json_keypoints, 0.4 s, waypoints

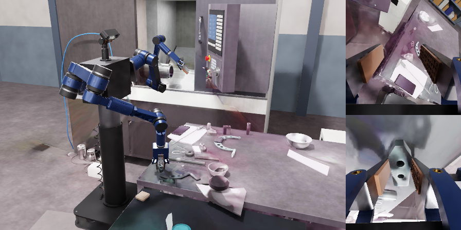R 408 -248 23, -18 37 -91, -91 -41 1, 30. L 319 506 397, 75 -2 -66, 35 -83 43, 53. Camera 981 -1614 866, -32 88 -34, 94 34 0
{"right": {"points": [429.1, -293.0, 132.3, 430.8, -237.8, 22.9, 385.3, -258.2, 23.3]}, "left": {"points": [228.2, 509.1, 476.2, 331.3, 475.8, 412.9, 305.8, 536.8, 381.6]}}

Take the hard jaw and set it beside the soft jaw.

{"right": {"points": [429.2, -292.2, 149.0, 417.3, -243.1, 39.7, 399.1, -251.3, 39.8]}, "left": {"points": [251.4, 461.8, 458.6, 349.4, 431.0, 386.0, 313.8, 488.2, 352.6]}}
